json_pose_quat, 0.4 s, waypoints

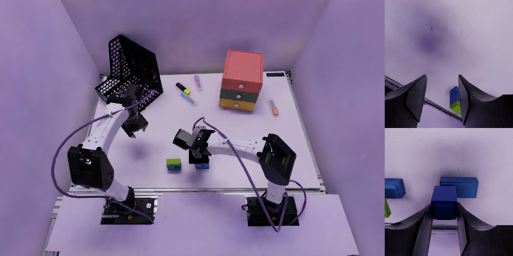R 182 4 66, 35 3 -94, 1 -100 -3, 31. L 285 268 149, 23 22 -95, 67 -74 -1, 44. Camera -185 8 952, 52 2 -86, 0 -100 -2
{"right": {"position": [0.182, 0.004, 0.066], "rotation": [0.015, -0.984, 0.000, -0.178], "gripper": 0.031}, "left": {"position": [0.285, 0.268, 0.149], "rotation": [0.063, -0.922, -0.352, -0.149], "gripper": 0.044}}

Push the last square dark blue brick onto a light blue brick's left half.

{"right": {"position": [0.183, 0.000, 0.062], "rotation": [0.010, -0.984, 0.004, -0.177], "gripper": 0.017}, "left": {"rotation": [0.063, -0.922, -0.351, -0.148]}}
